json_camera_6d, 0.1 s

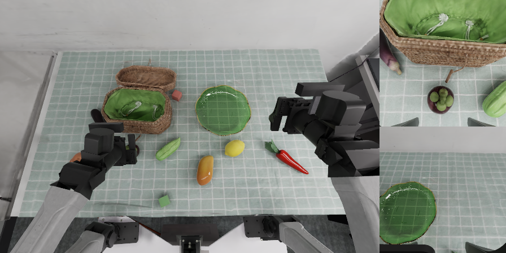R 295 -26 558, -1 -49 87, 100 -2 0, 74. L -238 101 649, 2 -25 97, 100 -1 -2, 74. Camera 755, 0 -33 -94
{"right": {"position": [0.295, -0.026, 0.558], "rotation": [-0.019, -0.872, -0.489, 1.000, -0.021, -0.002], "gripper": 0.074}, "left": {"position": [-0.238, 0.101, 0.649], "rotation": [-0.015, -0.969, -0.247, 1.000, -0.011, -0.019], "gripper": 0.074}}

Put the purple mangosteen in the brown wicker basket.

{"right": {"position": [0.295, -0.026, 0.558], "rotation": [-0.019, -0.872, -0.489, 1.000, -0.021, -0.002], "gripper": 0.074}, "left": {"position": [-0.240, 0.116, 0.664], "rotation": [-0.015, -0.982, -0.189, 1.000, -0.015, -0.001], "gripper": 0.074}}
